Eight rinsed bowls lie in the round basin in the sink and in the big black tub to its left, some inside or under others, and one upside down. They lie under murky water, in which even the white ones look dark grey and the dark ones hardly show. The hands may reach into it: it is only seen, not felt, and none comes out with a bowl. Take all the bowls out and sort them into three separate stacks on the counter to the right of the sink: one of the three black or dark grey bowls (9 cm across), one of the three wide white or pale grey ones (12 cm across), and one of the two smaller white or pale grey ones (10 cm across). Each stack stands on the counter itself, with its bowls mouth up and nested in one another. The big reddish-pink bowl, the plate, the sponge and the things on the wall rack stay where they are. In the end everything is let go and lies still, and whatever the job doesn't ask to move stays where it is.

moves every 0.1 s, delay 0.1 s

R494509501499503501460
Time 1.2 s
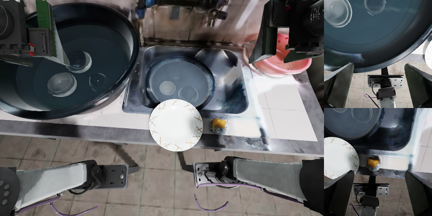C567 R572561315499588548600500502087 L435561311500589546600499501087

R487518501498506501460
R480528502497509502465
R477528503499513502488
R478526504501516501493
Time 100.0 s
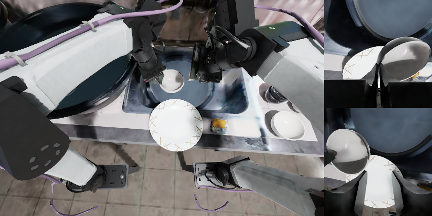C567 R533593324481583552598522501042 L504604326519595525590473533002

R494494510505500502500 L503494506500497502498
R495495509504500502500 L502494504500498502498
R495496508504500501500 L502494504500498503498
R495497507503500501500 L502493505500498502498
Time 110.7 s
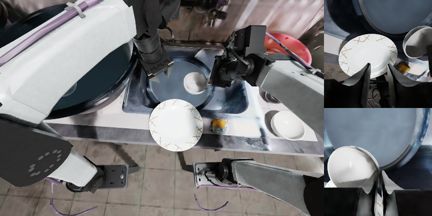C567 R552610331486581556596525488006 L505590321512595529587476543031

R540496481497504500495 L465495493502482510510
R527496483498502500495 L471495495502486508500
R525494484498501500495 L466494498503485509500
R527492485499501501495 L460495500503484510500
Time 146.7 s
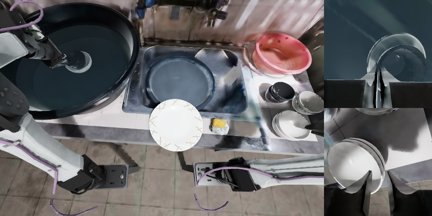C567 R648616284494588547581532451026 L395616362483575564583475551002

R474460493499498501500 L513461480501505502498
R469466494 L515454477502505502498
R464471499500497499516 L524450473506508503498
R459479504500497499516 L533457469507511503498
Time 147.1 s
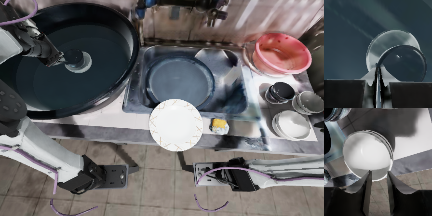C567 R644607283494588547581531451029 L396610360482574565583476550002

R455484508500496500510 L541467466506513503498
R458484510501497499500 L541467470508514503498
R462484509501498497500 L543463475510516504498
R463485510501498497500 L543460477512516504498
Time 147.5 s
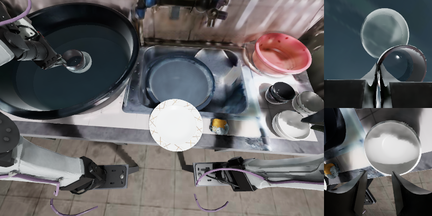C567 R630604286490588546583533455042 L404602350486571569587476543002

R465485511502498496500 L541458478512515504498
R466486511502499495500 L540459477511515504498
R467488511502499495500 L539460476510515504498
R467487511502499495500 L538462473508514503498
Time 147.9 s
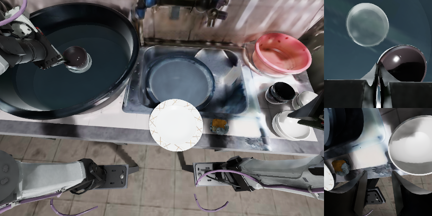C567 R617601290489588547586532460042 L414591344491563577592475531002

R468488511502499495500 L539465470505514502498
R468488511501500496500 L539468468503513501498
R468489510501500496500 L539470466502513500498
R469489510502501496500 L538469465501513500498
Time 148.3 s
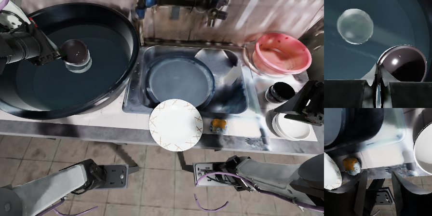C567 R605599294488588547588531464042 L422580339496557582595476521002

R469490510502501496500 L538465466502513501498
R469489511502501495500 L540463468502513501498
R469489512502501495500 L543462469502514501498
R470490511502501495500 L543465469502514501498
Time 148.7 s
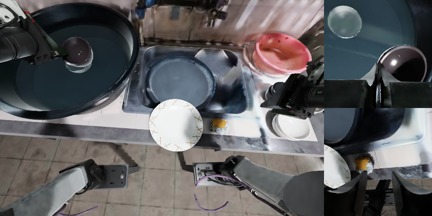C567 R593596298488587547590530468042 L431571332503556583596476512002

R470490511502502496500 L548476471500515501498
R470490512503502496500 L551485474498515501498
R472490512503503496500 L551491476498515501498
R473490512503503496500 L546499481497513502498
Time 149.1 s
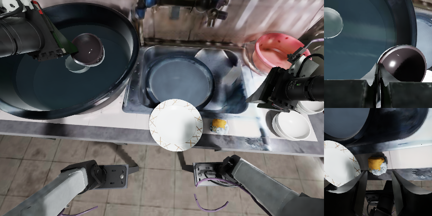C567 R580595302487588546592528473042 L446565328516556582597476498002

R473489513504503495500 L542504485497510503498
R473490514504503495500 L541507489497509503498
R473489514505503495500 L538514493496508502498
R474489515505504496500 L535521497495507502498
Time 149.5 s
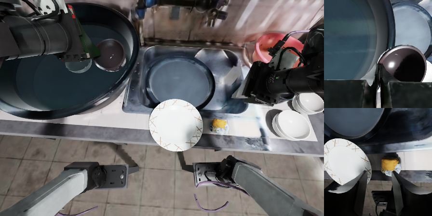C567 R568593305486588545594527477042 L461566326527558577596478483002

R474487516506504496500 L533527501494506502498
R474485518506504496500 L533531505495506502498
R475483521507504496500 L532530507496506502498
R475482524508504496500 L532528509497506502498
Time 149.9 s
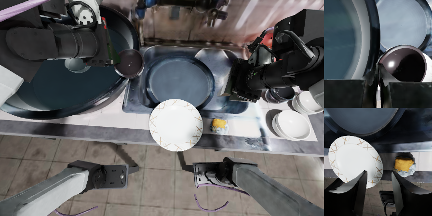C567 R555592307486589543595525480042 L475575327533565568594479474002

R474482526508504496500 L532527510498506502498
R473482525508504496500 L532527510498507501498
R473481526509504497500 L532528510498507501498
R485483522509505498500 L521518506499504501498
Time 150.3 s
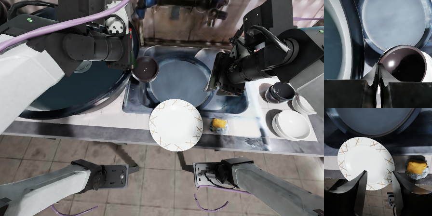C567 R543591311487589543596522484042 L486585331537569562592480467002

R484484522508504498500 L522518505499504501498
R480484523508503498500 L524519506499505501498
R472483526508501498500 L531524509498507501498
R475490526508502498500 L533525509497508501498
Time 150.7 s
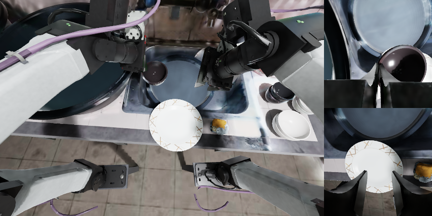C567 R537590314488589544597521485042 L492591332539572557591480463002

R483494527508504498500 L531517509499507500498
R489497526508504499500 L527507510501506499498
R492495526509504500500 L524501509502505498498
R492492524509503500500 L520499508502505498498
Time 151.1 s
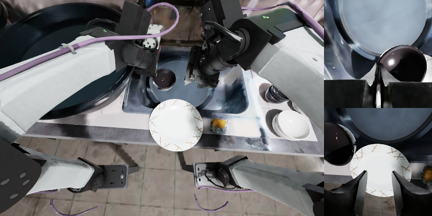C567 R530592318489590543597519486042 L501601335540577550589480459002

R495490521509503500500 L513497504502503498498
R497491519508502500500 L512497502502504498498
R499491519509503500500 L512496501502504499498
R499493519508502500500 L514498501501504499498
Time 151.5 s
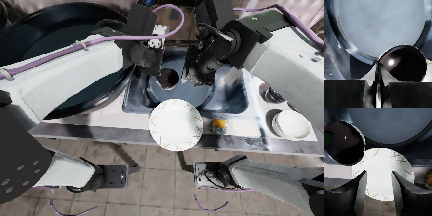C567 R529594320489589544597519486042 L504603337541577549588480457002

R499495518508502500500 L514498501501504499498
R500497517507502500500 L512498501501504499498
R500498515506502500500 L511498501501504499498
R501499514505502499500 L511497501501504498498
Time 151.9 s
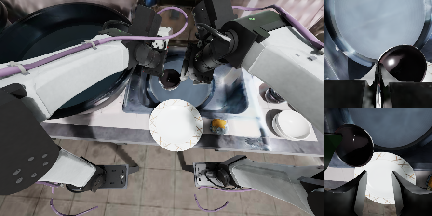C567 R528594322489588547597520486042 L506605338542577548588480456002

R502500512505502499500 L510495499501504498498
R502498510505502499500 L508494498502503498498
R503497510505502499500 L508492497502503498498
R503496509505502499500 L507492497502503498498
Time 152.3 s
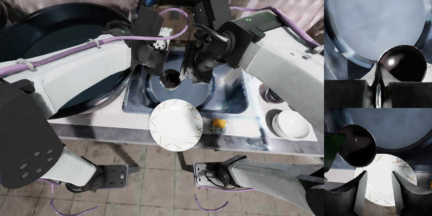C567 R527594323489588547597520486042 L507606338542578547587480456002

R503496509505502499500 L506493497501503498498
R503496509505502499500 L506493497501503498498
R503496509505502499500 L505493497501503498498
R503496509504502499500 L505493497501503498498
R503497507504502499500 L505493497501503498498
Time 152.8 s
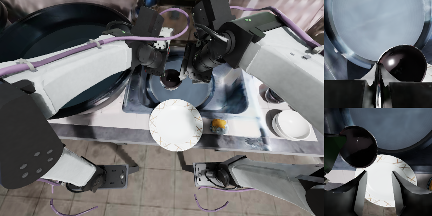C567 R527594324489587548597520486042 L507606338542577548587480455002

R503497505503502499500 L505493497501503498498
R502498504 L505493497501503498498
R502498503 L505493497501503498498
R501498503 L505493498501503499498
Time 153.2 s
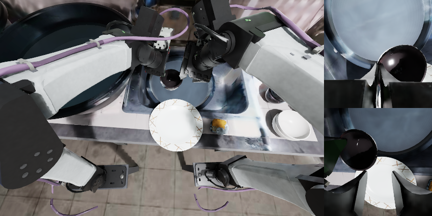C567 R528594325490586549597520486042 L508606338543577547587479455002

R501498503 L504493499
R501498502 L502494499
R501498502 L500497498
R501498502 L499499497
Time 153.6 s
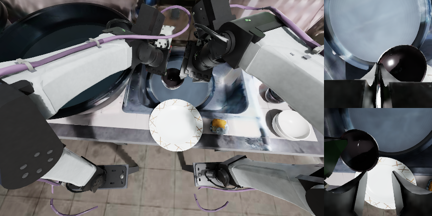C567 R528594325490586550597520485042 L509605338544576547586479454002

R501498502 L499499497
R501498502 L499499497
R501498502 L499499497
R501498501 L499499497
R500498501 L499499497
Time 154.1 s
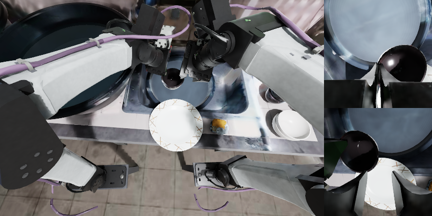C567 R528594325491586550597519485042 L509605338544576547586479453002

L499499498
L498499498
L498499498
R499502500 L499500499
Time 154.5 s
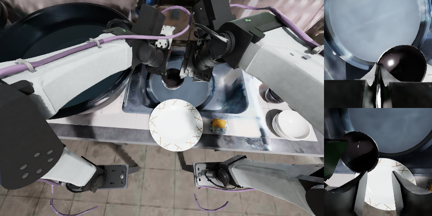C567 R528594325491586550597519485042 L509605338544576547586479453002

R499505500 L500500500
R496508501501500499500
R494510503502500498500
R493512506503500498500
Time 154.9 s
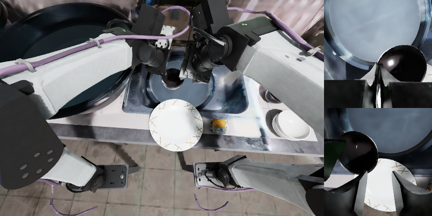C567 R528596325491586550597519485042 L509605338544576547586479453002

R494515509
R496512508
R497511509
R497510508 L499502499
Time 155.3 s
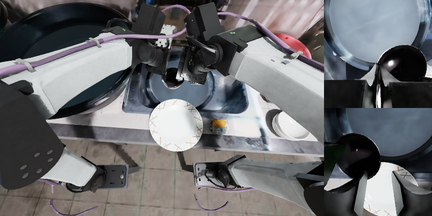C567 R526599326493585552597518485042 L509604338545576547586479452002

R498511508 L499502499
R498512507 L499502499
R499510506 L500502499
R499510507 L499502499
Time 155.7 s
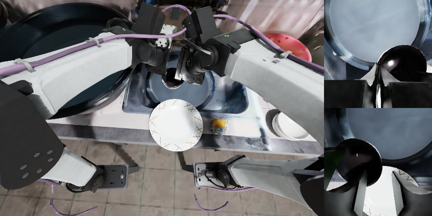C567 R525602328492585553597518485042 L509604338545576547586479453002

R499509507 L500502499
R500509506 L500502500
R500507504 L500502500
R501505502 L499502500
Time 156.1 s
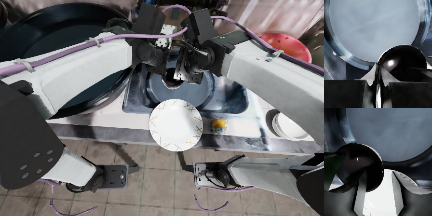C567 R525603330492584553597518485042 L509604338545576547586479452002

R501504502 L499503499
R501505501 L499503499
R501505501 L499503499
R501505501 L499503499
R501505501 L499503499
R501505501 L499503499
R501505500 L499503499
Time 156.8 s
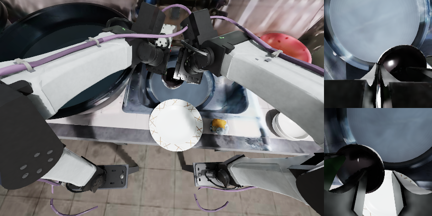C567 R525604330492584553597518485042 L509604338545576547586479452002

R501504500 L499503499
L499503499
L499502500
L500503499
L500503499
L499502500
L500502500
L500502500
L500502500
L500502500
L500502500
L500502500
L500502500
L500502500
L500502500
L500502500
R500500500500499500460
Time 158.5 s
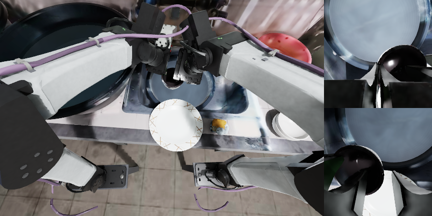C567 R525605330493585552597518485042 L509604338544576547586479453002

R500500500500499500460
R500500500500500500478
R497499499500498501493
R497499499500498501493
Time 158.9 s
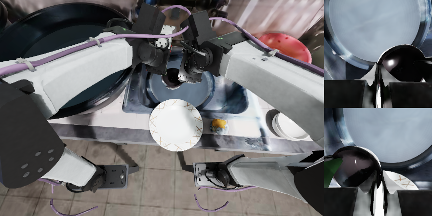C567 R526605330494585553597517484008 L509604338544577547586479453002

R497499499500498501493
R497499499 L500500500501501500528
R497499499 L500500500501501500528
R497499497 L500499501502500500520
R497499497 L500499502
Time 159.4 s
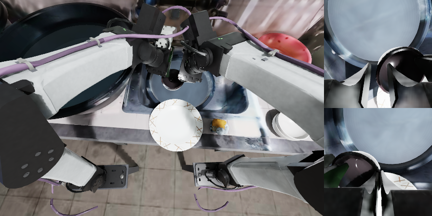C567 R526605331494584553597517485003 L509605338544577546586479453028

R497499498 L499499502
R498499498 L499499502
R498499498 L499499503
R502507498 L494491497
R506515498 L489483492
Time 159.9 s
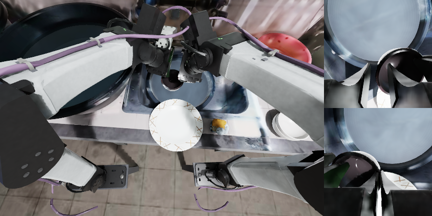C567 R526605331493585553598517486003 L509605338544577546586479453028

R520514498500502501498 L481473485
R531505502502503502498 L472463479503499499500
R538494505504503503498 L468458474503499498500
R539484504506502503498 L461463473503498498500
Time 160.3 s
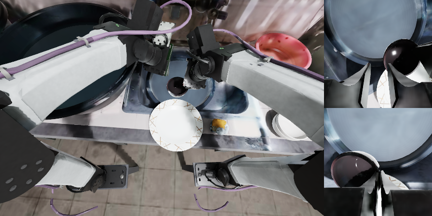C567 R533613328496588547597514482003 L507598335546575548585479451028

R538478503507500503498 L459472473502497499500
R538478502506500503498 L458479472501497499500
R527483501505499503498 L468486477
R528486498504499502498 L468485479501498499517
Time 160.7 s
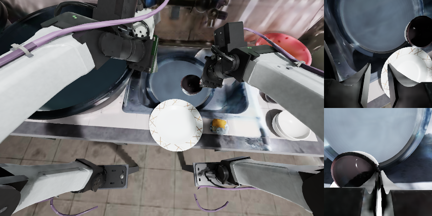C567 R547610329497586550596516479003 L496587330546571553586479453028

R530486495503498502498 L466485479502498498517
R539484495503500502498 L459482477503497498511
R530485495 L467484480503497498500
R528485494 L467487484504496498500
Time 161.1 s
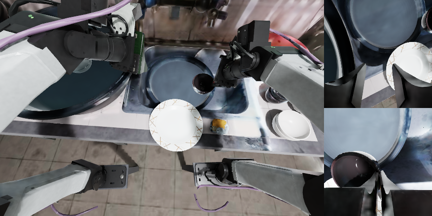C567 R559609328497586551596517476003 L486581326546568557587479455045

R529485493501498502498 L464494486503495499500
R537482494 L456497488503493499500
R528481497 L464496490503494499500
R527479500503498501498 L467499493505494499500
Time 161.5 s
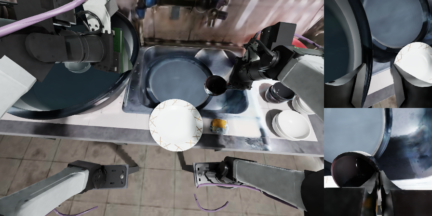C567 R571609326498587550595518474003 L474577325542564564590480461045

R529481500503498502498 L466503497505492499500
R538482498 L459505501507490499500
R528486499 L466499505508491499500
R526487498501498502498 L469499510510491499500
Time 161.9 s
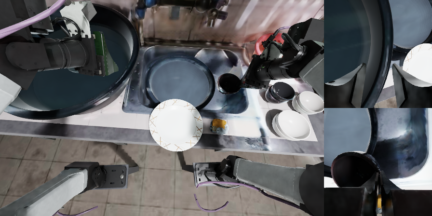C567 R583605325499586552594518472003 L462580325536564568593480470045

R528486498501498502498 L468500514511491499500
R538485498 L462504516511489499500
R529486499 L467500514510490500500
R527487499501499502498 L469500515509491500500
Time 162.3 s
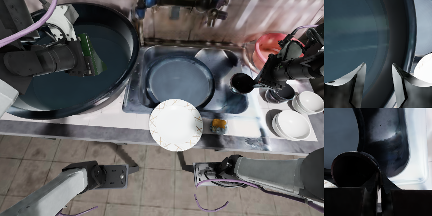C567 R595604325500586552594518471003 L452583328528560575596480480045

R528487498500499503498 L467503516507492500500
R537485498 L460510517506490499500
R528487498 L467511514504492499500
R526488497501499503498 L469512513502493499500
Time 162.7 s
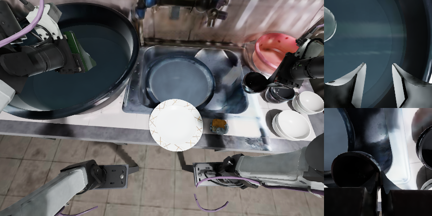C567 R607602324501586551593518469003 L441584332521557580597480489045

R527488496501499503498 L467510514502494499500
R536486496501500503498 L459512515501493499500
R528488497 L465506513502494499500
R526488497501499503498 L467501514502495500500
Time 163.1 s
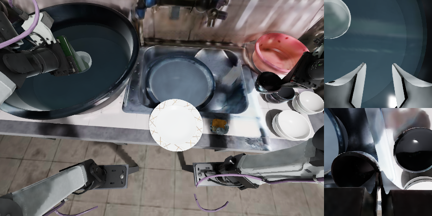C567 R620600323502586552593518467003 L430593335515560578597477499045

R526489496500499504498 L465497517503496500500
R534487496501500504498 L458501518501495499500
R526490496500500504498 L465502513501496499500
R522494495500500504498 L467504511499497499500
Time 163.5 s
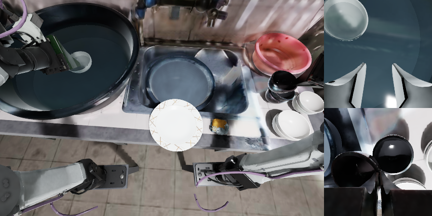C567 R631598323503585552592518466003 L420594340513562578597475504045

R521497496500500505498 L466505510497498498500
R527498496501500505498 L459508511495497497500
R522498496501501504498 L468510504495497497500
R510503496501500504498 L472514501493498496500
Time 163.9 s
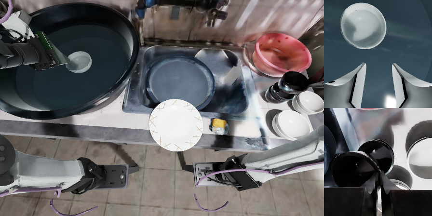C567 R641599322503586551592518465003 L408597345510563577596474508045

R501506498501499504498 L471514502492498495500
R500509500501499504498 L463515506491497495500
R500510499501500504498 L470514500492497495500
R500508499501500504498 L479519500492498495500
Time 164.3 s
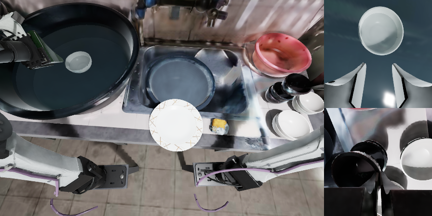C567 R643601321502586551592518465003 L398601349510568573595472513045

R499504500502500503498 L486520503493498495500
R499501502502500503498 L485521507494498495500
R499501502502500503498 L486521506494498496500
R499501502502500503498 L488516502495498496500
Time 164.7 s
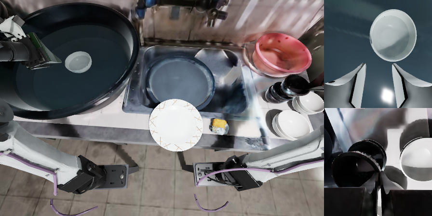C567 R643602321502586550592519465003 L392606353511571569594470515045

R499501501502500503498 L492512501496498497500
R499500501502500503498 L495510500497498498500
R499500501502500503498 L496510500497498498500
R499500501502501503498 L497511500497498498500
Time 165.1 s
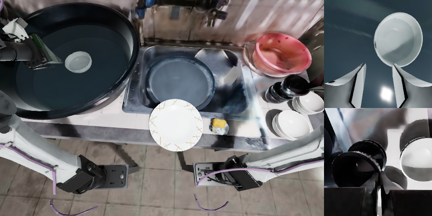C567 R643602321501586551592519465003 L391609355512572568594469516045

R499500501502501503498 L496511501497497498500
R499500501502501503498 L496511502498497499500
R499500501502501503498 L496510503498497499500
R499500501502501503498 L496507503499497499500
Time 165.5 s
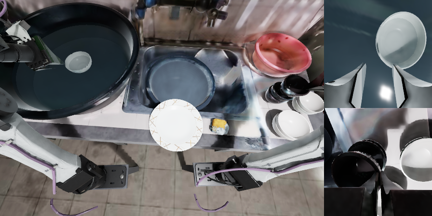C567 R643602321501586551592519466003 L390612355513573567594469516045

L496505503
R499501501 L496502502
R498500501 L496501503
L496501503
